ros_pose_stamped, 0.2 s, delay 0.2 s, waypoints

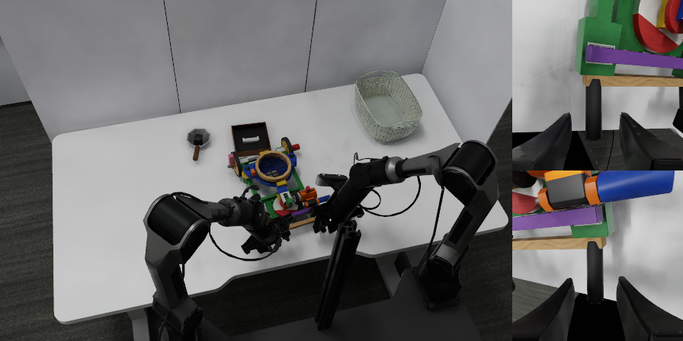R 181 -80 57, -1 37 -93, 0 -93 -37, 36. L 166 45 57, 10 -36 -93, 25 -89 38, 40. Camera -433 230 1231, 57 -12 -81, -21 -98 0
right_pose: {position: {x: 0.1814, y: -0.0799, z: 0.0570}, orientation: {x: -0.982, y: 0.000, z: 0.006, w: 0.188}}
right_gripper: {position: 0.0363}
left_pose: {position: {x: 0.1659, y: 0.0453, z: 0.0573}, orientation: {x: 0.973, y: 0.132, z: 0.024, w: 0.190}}
left_gripper: {position: 0.0402}

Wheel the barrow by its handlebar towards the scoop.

right_pose: {position: {x: 0.1818, y: -0.0799, z: 0.0570}, orientation: {x: -0.983, y: 0.000, z: 0.001, w: 0.183}}
right_gripper: {position: 0.0324}
left_pose: {position: {x: 0.1653, y: 0.0456, z: 0.0566}, orientation: {x: 0.973, y: 0.132, z: 0.023, w: 0.190}}
left_gripper: {position: 0.0348}
